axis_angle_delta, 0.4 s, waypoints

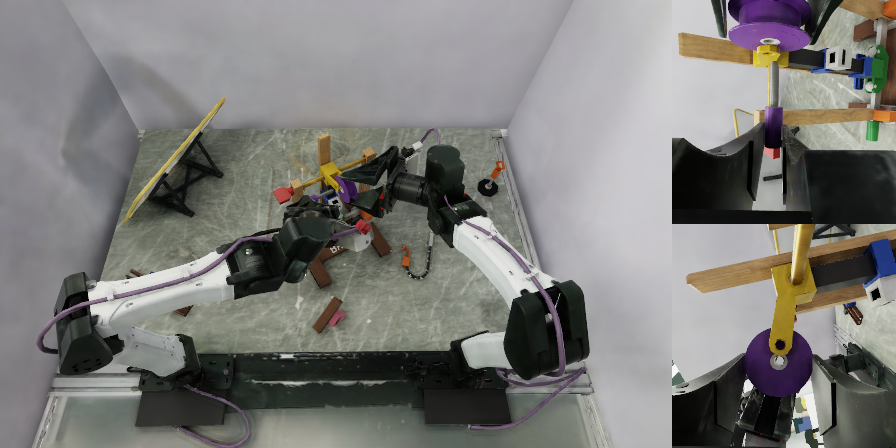R 308 -52 296, 42 89 -19, -19 -11 -97, 60. L 269 31 290, 89 -30 -34, -41 -24 -88, 16. Camera -180 -11 963, 51 -2 -86, -1 -100 1

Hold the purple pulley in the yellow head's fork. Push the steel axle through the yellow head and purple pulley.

right position: 0.9 0.5 -0.3; rotation: 0.48 -0.84 -0.25 0.3; gripper: 1.9
left position: 0.0 -0.2 0.6; rotation: -0.88 -0.33 0.35 1.6; gripper: 0.0
